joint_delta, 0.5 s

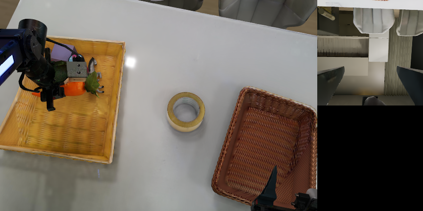R joints -13 4 -4 -3 -2 -2, 241 -290 286, 97 -15 -21, 15 99 -2, 84. L joints 0 143 106 -50 9 81, 468 253 118, 3 -14 -99, 98 21 0, 29. Camera 147 -26 895, 35 2 -94, 5 -100 0

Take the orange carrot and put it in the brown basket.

R522776505740434521500 L494493488492589462482
